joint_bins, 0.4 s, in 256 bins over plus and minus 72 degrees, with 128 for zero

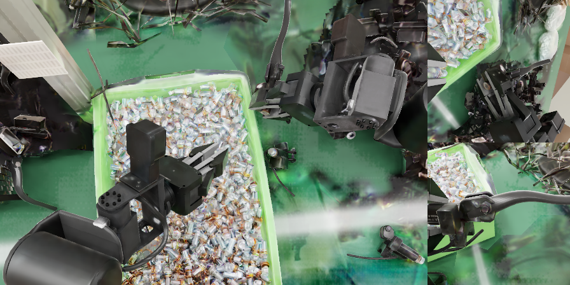R joints -27 -55 48 -115 -143 16 -48, 395 -98 153, 27 56 -78, -36 -69 -63, 28. L joints 16 12 -14 -141 23 68 -16, 320 -2 167, 47 -72 -51, -61 -68 41, 14. Camera 159 29 860, 25 -4 -97, -16 -99 0

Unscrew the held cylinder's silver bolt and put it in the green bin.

108 133 135 158 196 179 192 0 122 129 126 128 133 146 143 0
